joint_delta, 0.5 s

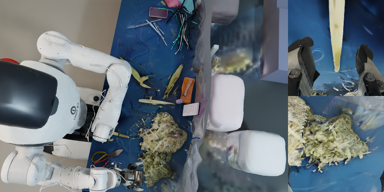R joints -90 -75 91 -127 -74 1 63, 455 -244 221, 82 12 -57, 14 -99 -1, 120. L joints 0 -96 33 -95 84 -56 -18, 221 -56 59, 0 0 -100, 9 100 0, 51. Camera 428 -72 1315, -3 22 -98, 99 16 0

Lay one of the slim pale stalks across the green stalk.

L471468544515477549519499
